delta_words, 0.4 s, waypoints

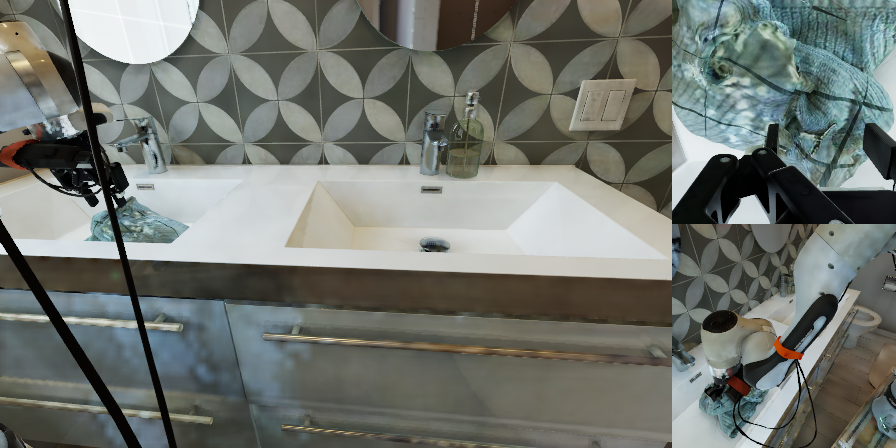R -515 265 672, 2 97 24, -99 -1 12, 61. Camera 264, -1 44 90, 100 3 0

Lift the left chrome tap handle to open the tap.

R right 2 up 158 away 26 tipaway 7 tipright 2 close 1
